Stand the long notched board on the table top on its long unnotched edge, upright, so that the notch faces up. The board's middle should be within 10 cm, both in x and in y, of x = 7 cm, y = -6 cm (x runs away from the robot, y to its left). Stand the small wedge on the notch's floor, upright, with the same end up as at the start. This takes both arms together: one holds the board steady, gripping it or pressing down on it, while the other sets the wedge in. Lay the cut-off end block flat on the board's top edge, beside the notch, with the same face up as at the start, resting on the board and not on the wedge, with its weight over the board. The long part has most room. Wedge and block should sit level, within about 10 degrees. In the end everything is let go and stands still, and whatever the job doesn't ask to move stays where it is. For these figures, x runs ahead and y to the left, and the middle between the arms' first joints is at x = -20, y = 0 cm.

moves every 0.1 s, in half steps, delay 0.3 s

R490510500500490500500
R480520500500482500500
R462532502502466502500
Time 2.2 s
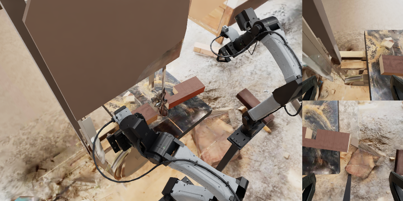C554 R584678442470588536578501563098 L467678348446556563576500565098

R447538499503456504500
R440544494501446504500
R437546493501444504500
R435546493501442504500
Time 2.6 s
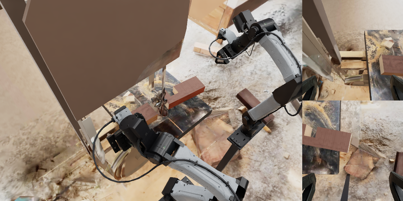C554 R582682443468589533572500569098 L467678348446556563576500565098

R435546491501440504500
R435546491501440504500
R435546491503440505500
R437548491501440506500
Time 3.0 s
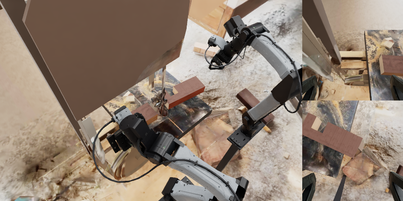C554 R575690443462589525556501583098 L467678348446556563576500565098

R438548488501440506500
R439550490502440508500
R438550488502440508500
R440550488502440508500
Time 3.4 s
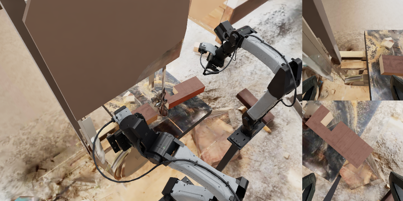C554 R565700443456589512528501596098 L467678348446556563576500565098

R442552488502440508500
R445554489500440508500
R445554489500440508500
R445554493502440510500
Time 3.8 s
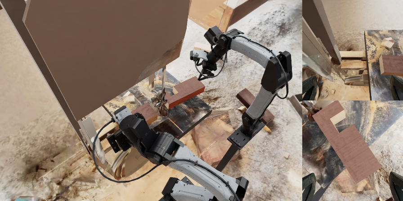C554 R558709443455589499500502600098 L467678348446556563576500565098

R446546497505442513500
R456520503505456515500
R458512507508464517500
R461510508508470517500
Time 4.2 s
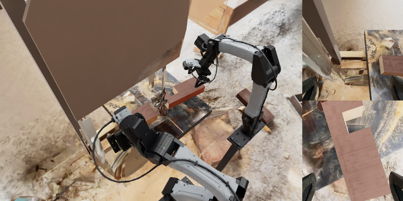C554 R552722441459590482473507596098 L467678348446556563576500565098

R462516506505474515500
R466512505505478513500
R470506504504486511500
R474504503502490512500
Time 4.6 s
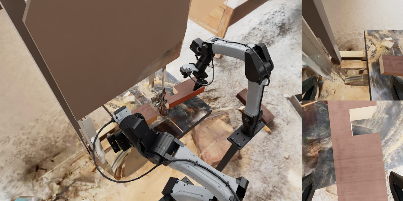C554 R550729441461589476457506590098 L467678348446556563576500565098

R478506501502494510500
R481512498500494508500
R484516493497496507500
R488520490495496505500
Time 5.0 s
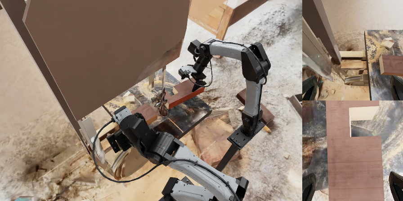C554 R548732442460588475452503588098 L467678348446556563576500565098

R488518490495496505500
R488510490495496505500
R488504490497496505500
R488502490497496505500
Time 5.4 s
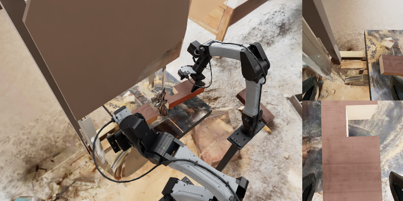C554 R548733443459588476451501587098 L467678348446556563576500565098

R488502490497496505500
R488502492497496505500
R488502492497496505500
R488502490497496505500
R488502490497496505500
R488502492497496505500
R488502492497496505500
R488502492497496505500
R488502492497498505500
R488502490497498505500
R488502492497498505500
R490500492
R491500494
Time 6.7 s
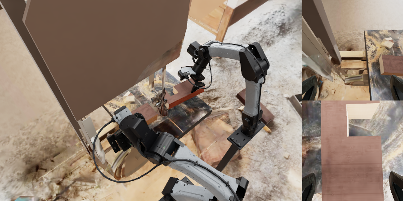C554 R547735442459588476451501587098 L467678348446556563576500565098

R491500494
R491500494
R491500494
R491500494
R493502495
R495502497
hold
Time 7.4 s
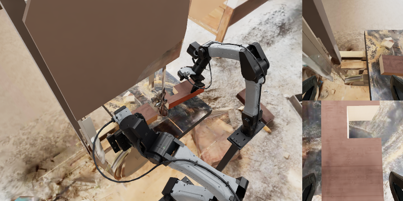C554 R547735442458588475450501587098 L467678348446556563576500565098

hold
hold
R502506498
R502512498
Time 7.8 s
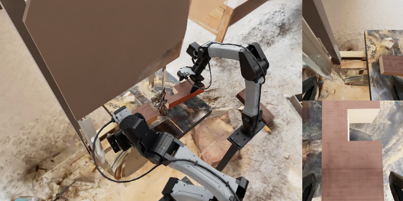C554 R546735442458587474450501587098 L467678348446556563576500565098

R502516498
R502516500
R502522500
R502526502
R502524502
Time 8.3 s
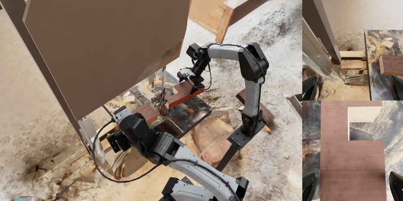C554 R546736441457587474450501587098 L467678348446556563576500565098

R504520501
R502518502
R502516502
R504518501
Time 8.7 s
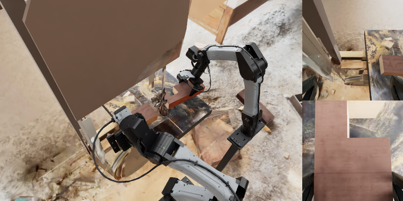C554 R546741441458587474450501587098 L467678348446556563576500565098

R505516503
R503510504
R503504504
R503502504
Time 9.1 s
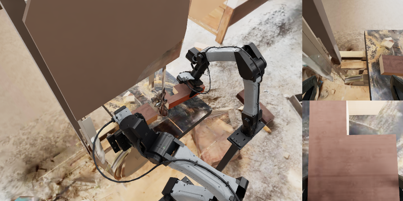C554 R546743441458587474450501587098 L467678348446556563576500565098

R503500504
R503500504
R503500504
R503500504
R503500504
R503500504
R503500504
hold
R502500502500500500460
R500500500500500500460
R502500498500500500460
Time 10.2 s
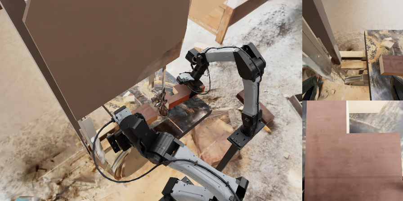C554 R546745441458587474450502586098 L467678348446556563576500565098

R502500498500500498460
R502500500500500498460
R518490508
R534482517
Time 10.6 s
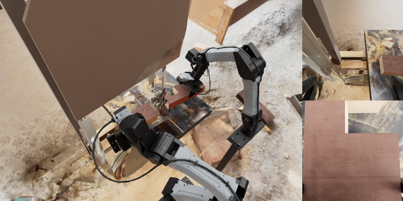C554 R546745441458587474450501586090 L467678348446556563576500565098

R545458519502498502490 L521508512499508494482
R550438522505500505490 L542518524498516490482
R550420512515496513490 L565526535497524484491
R545406501526492525490 L573530538496528480500
R535398491531488530490 L566528533496524482500
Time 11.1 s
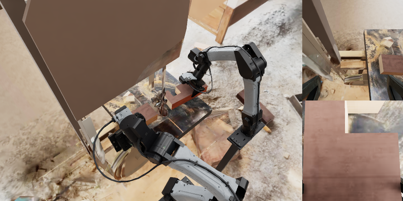C554 R549745441459586472448503585090 L468678348446556563576500565089

R520394477533482538490 L568526533498526480500
R509400467531480540490 L575530535497530478500
R503412467527482539490 L568526531498526480500
R491416459529480543490 L572528532497530478500
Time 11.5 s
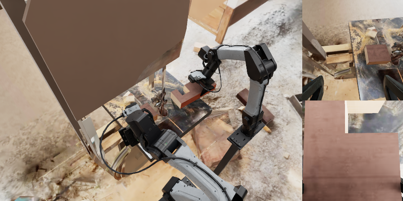C554 R561739440458587475446498584090 L479683355462563568585495552080

R485416450533476548490 L578530533497534474500
R483424457525480542490 L563524526497526478500
R473426449526478544490 L563528528497530476500
R463430440528476547490 L569530528494534473500
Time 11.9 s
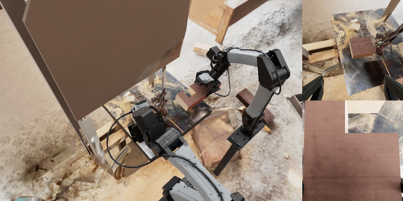C554 R566733433451585481439482577090 L490687359478567571591488539080

R459432421528472547490 L578534531494540471500
R446430409527468550490 L576532531494542471500
R451436433519474543490 L557522521497534478500
R451440435516476539490 L555518519499534478500
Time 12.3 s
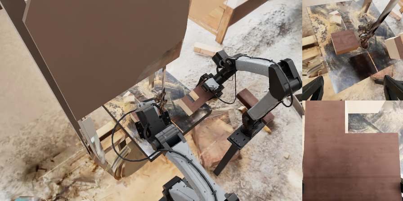C554 R566730425442580486435465568090 L499691364497570571595479525080

R447442432516476539490 L557518519497538476500
R451442435514480536490 L552514516500536480500
R451442431510480537490 L551510518500538480500
R444444430512478538490 L551504518502540479500
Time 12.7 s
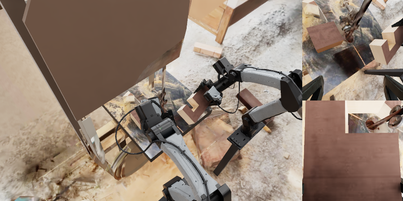C554 R560729414433573487433448552090 L507696368516572567594468512080

R450444435509480535490 L545500517504536481500
R449446433509480533490 L541490522508538482500
R448446439511482532490 L539484522510538481500
R452444447511486530490 L536484523511536483500
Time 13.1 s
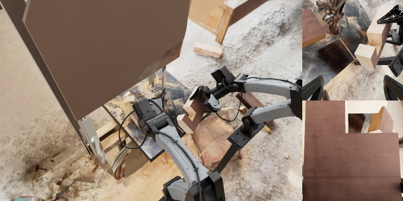C554 R554728403426566484434435538090 L513702370535573559590457500080

R458444456508488527490 L536486525511536483500
R460444466507492525490 L536484525511534483500
R464442473507492525490 L534486524511532485500
R472446485505496522490 L529488522512522489500
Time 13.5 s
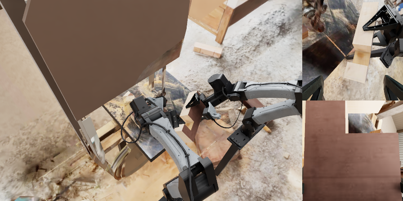C554 R548728393423560479437427526090 L518704372550570550585448488080

R478450494502500518490 L525486523513516493500
R482450500502500518490 L525488519511510496500
R481446498502500518490 L521492520511508496500
R481446498500500518490 L520498516507504494500
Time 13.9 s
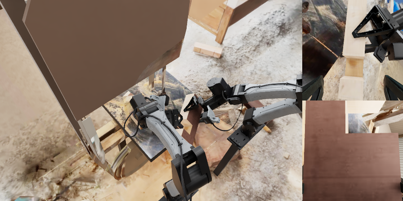C554 R545727389421557477439424521090 L522706374560567544579443478080

R481446498500500518490 L523502512502504491500
R481446498500498518490 L522506508500502490500
R481444498502498518490 L518502506500502492500
R479444498502498518490 L515500503498502492500
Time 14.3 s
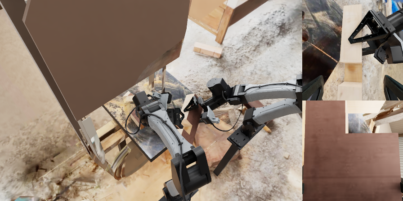C554 R545727389421558478438424521090 L524706377560566545580446473080

R479444498502498518490 L513498501500502492500
R479444498502498518490 L511498502501502494500
R479444498502498518490 L511498502501502494500
R479444498502498518490 L511496502501502494500
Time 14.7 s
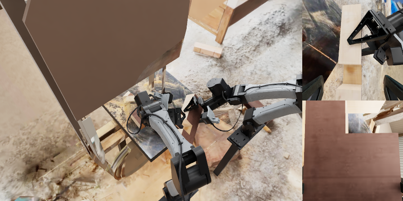C554 R545727389421558478438424521090 L525707378561566545579445473080

R481444498502498518490 L511498502501502494500
R482446500502498518490 L511496502501502494500
R484452501501498516490 L511496502501502494500
R486458501501498512490 L511496502501502494500
R486460501501498512490 L511496502501502494500
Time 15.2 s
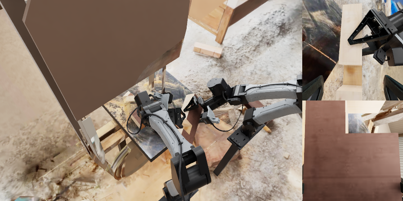C554 R545726389420556478440423521090 L525707378561566545579445473080

R486460501501498512490 L511496502501502494500
R486460501501498512490 L509498502501502494500
R486460501501498512490 L507498503
R486462501502498512490 L504500501
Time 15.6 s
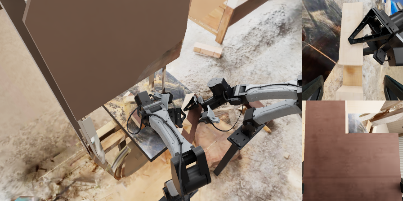C554 R544726389420555478441422521090 L525707378561565545579445473080

R486460501502498512490
R486460501502498512490
R486462501502498512490
R486460501502498512490
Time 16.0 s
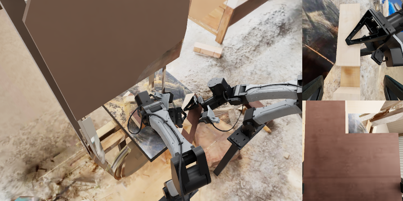C554 R544725389420555478441423521090 L526706378563564545578443473080

R486460501502498512490
R486460501502498512490
R486460501502498512490
R486462501502498512490
R488464501502498510490
R492474500500498508490
R494484499
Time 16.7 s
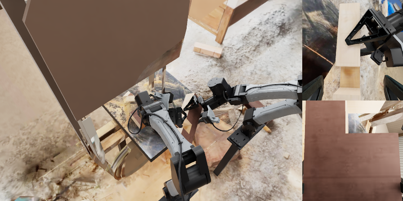C554 R544724389419555478441422521090 L527706378563564544577442473080

R496486499
R496488501
R496488501
R496488501
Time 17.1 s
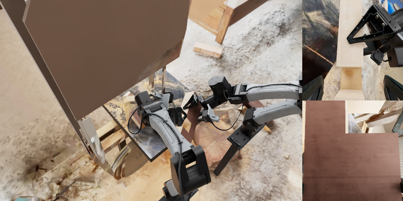C554 R543722389418553478443420521090 L527706378563564544577442473080

R496488501 L506516509503500495500
R496488501 L512530516504502491500
R496488501 L526538517498500490500
R496490501 L536536517496500493500
R496490503 L528520508495498495500
R496492503 L524520505493496495500
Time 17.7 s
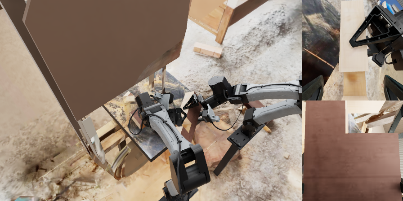C554 R543722389418553477443420521090 L527709380564562546577443470080

R498494502 L518520508496496499500
R498494502 L520520508
R498496502 L513518505494496499500
R498496502 L507516505494494501500
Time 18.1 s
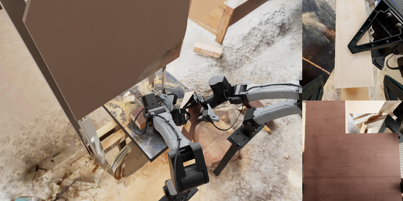C554 R543721388418552477444420521090 L533714383567559545574441469080

R498496502 L505518505495494503500
R498496502 L505516505496496503500
R498496502 L506516507496496503500
R498496502 L506516507496496503500
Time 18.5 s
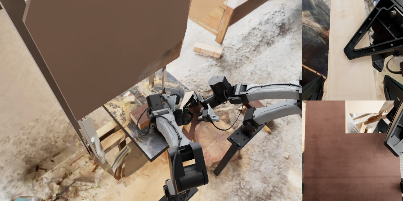C554 R543721388418552477444420521090 L536716384567559545573439469080

R498496502 L503516505495496503500
R498496502 L498512502495496503500
L494508501497496505500
L494506501
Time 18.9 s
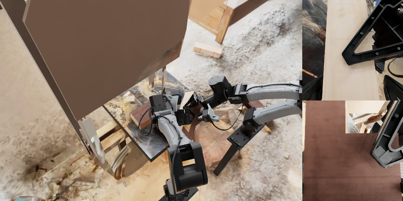C554 R543721389417551477444420521090 L538718385568558545573439469080

L494506501
L494504501
L494502501
L495502503
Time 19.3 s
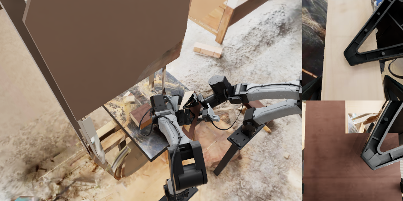C554 R542720389417551477445419520090 L539719385567559544573438471080

L494502501
L496500501
L496500501
L496500501
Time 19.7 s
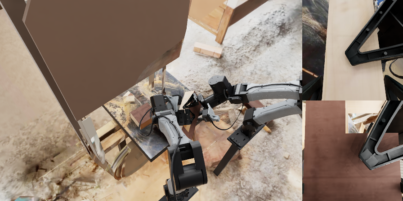C554 R542720389417551477445419520090 L539719385567560544574439471080

L496500501
L496500501
L496500501
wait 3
L498498500502500500460
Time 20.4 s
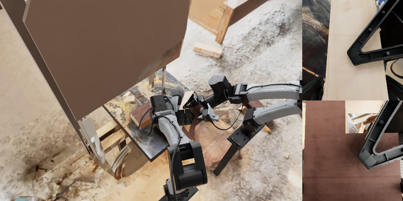C554 R542720389417551477445419520090 L538720385566560544574440472080

L500498500502500500460
L500496500500500500460
L496500501500498502460
L496500501500498502460
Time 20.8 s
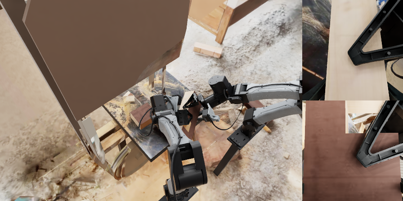C554 R542720389417551477445419520090 L538720385566560544574439471055

L496500501500498502460
R500502500500500500514 L496500501
R500502500500500500509 L496498501
R500502500500500500508 L496500501
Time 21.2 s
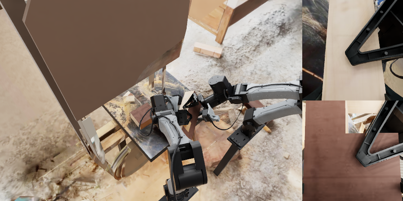C554 R542721389417551477445419520090 L539719385567560544574439471050

R502506502 L496496503
R502508502 L498494502
R502506500 L498494502
R521492494 L498490502
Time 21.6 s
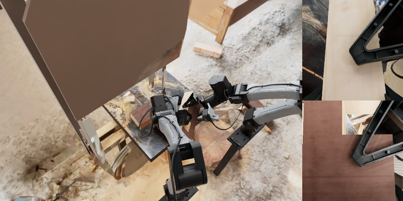C554 R542720389417550477445419520098 L538720385566561544574439472050

R540476487 L496486503
R556462484 L498486502
R561458487501502496500 L500484502
R562468512498512480500 L498482509509508504490
R562502532494520460500 L501474514516514507490
R540522536496518462500 L504466518519516504490
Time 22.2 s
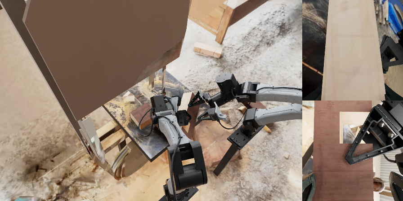C554 R547713386416548476447418520098 L537721385564563544576440475050

R535528550496518460500 L500460531529520512490
R540538563491520449500 L498458537533526520490
R535542577488520443500 L495458546536530527490
R527544580488516443500 L493454553540532533490
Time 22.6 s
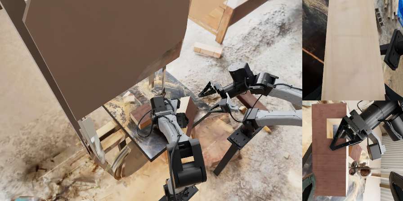C554 R557698388416551482445420525098 L535727383558571541581447477050

R521560581484514442500 L494452560542532534490
R519570582481512441500 L498452566542534536490
R517582580481512441500 L504460575544532536490
R516592576479510439500 L506464585547530537490
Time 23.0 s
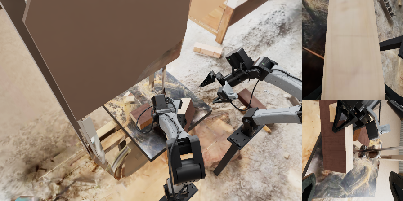C554 R561695399427567487433436538098 L532730385550577539586462466050

R514600568477510437482 L509474582543526530490
R511606563476508436482 L512486575536522525490
R520592539481506447491 L510478557528516515490
R522592526481504451500 L508482539522510506490
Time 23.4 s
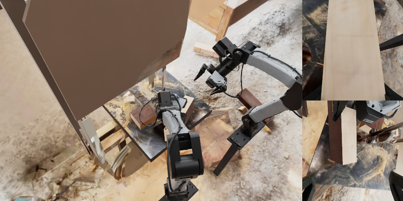C554 R558699412441579484425454548098 L532732391540581542586482452050

R522586518481504451500 L506484529516508501490
R518592519479504451500 L507490523514508499490
R526586509480504455500 L508488517512508498490
R529578500483502459500 L509492514510506498490
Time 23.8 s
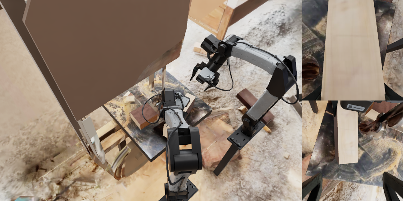C554 R555706421454587479420471553081 L533735398534581547584496445050

R528570496484500461500 L509496512507506496490
R527572494484500463500 L509498512507506496490
R527574490484498463500 L508500511505506497490
R530566488484498464500 L508498509505506497490
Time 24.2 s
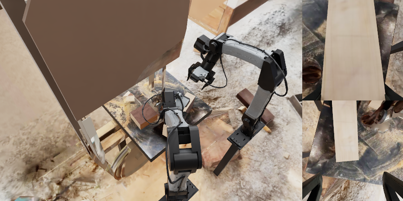C554 R553712426463590476420482557081 L533736399534580550583499445050

R531560483485498468500 L508502507504506497490
R535556482488498470500 L508506507504506497490
R535554480488496472500 L508510507504506497490
R535554480488496472500 L509510504502506498490
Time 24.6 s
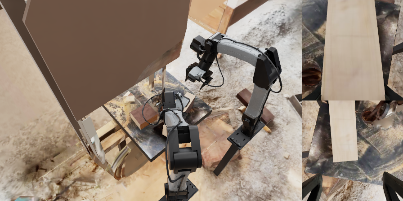C554 R552714428467591474420488558081 L533737400534579551583500445050

R535554480488496472500 L509510502502506498490
R535554480488496472500 L507510503502506498490
R535554480488496472500 L507510503500506498490
R535554480488496472500 L506510501
